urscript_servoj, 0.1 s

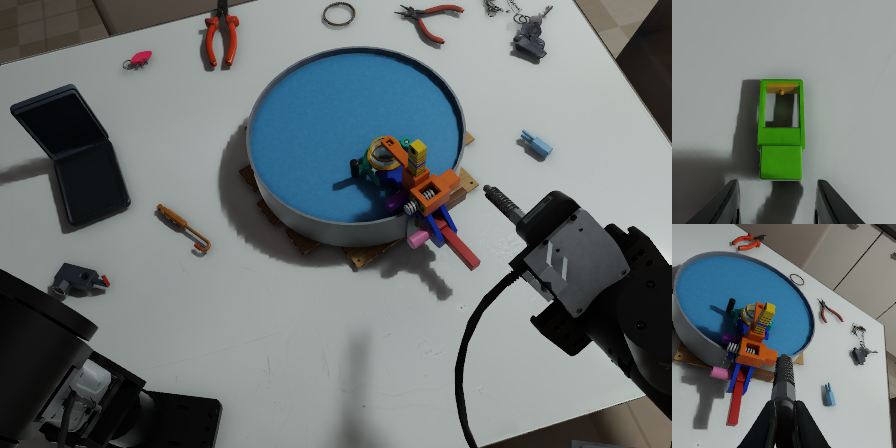R joints 74 36 39 -32 38 -11, 163 -108 263, 78 49 -38, 62 -64 46, 9. L joints 71 71 13 7 11 14, 118 539 21, 39 52 -76, 80 -60 0, 36. Camera -88 -1 737, 46 12 -88, 13 -99 -7
servoj([1.2893, 0.6307, 0.6856, -0.5550, 0.6608, -0.1891]) # right
rq_move(231) # right
servoj([1.2332, 1.2347, 0.2239, 0.1221, 0.1976, 0.2440]) # left
rq_move(161) # left

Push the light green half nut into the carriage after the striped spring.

rq_move(255) # right
servoj([1.2178, 1.3034, 0.2424, 0.1791, 0.1973, 0.2357]) # left
rq_move(159) # left
